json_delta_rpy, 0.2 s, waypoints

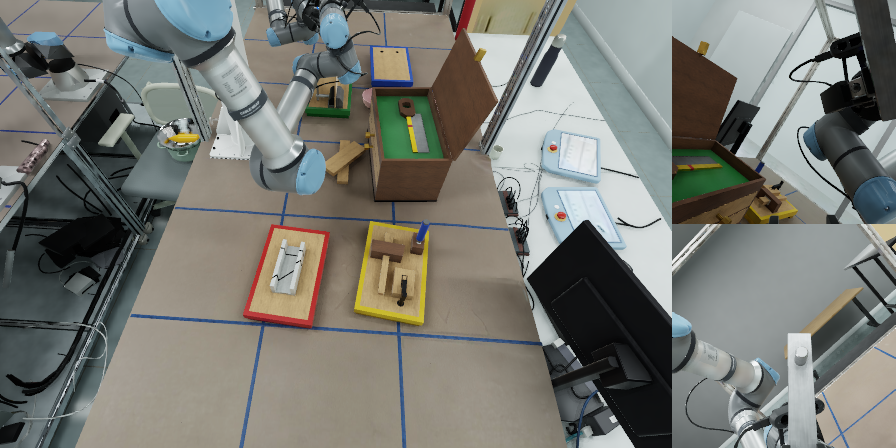R 332 132 488, -11 98 -16, 73 -3 -69, 20. L 319 166 359, 42 -91 1, -78 -35 52, 36. Camera 415 -1131 1006, -2 57 -82, 100 5 1

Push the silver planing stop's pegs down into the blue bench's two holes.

{"right": {"position": {"x": 0.0, "y": 0.0, "z": -0.1}, "grip": 0.00}, "left": {"position": {"x": 9.2, "y": 21.6, "z": 89.7}, "rotation": {"roll": -21.9, "pitch": 3.8, "yaw": -1.7}}}
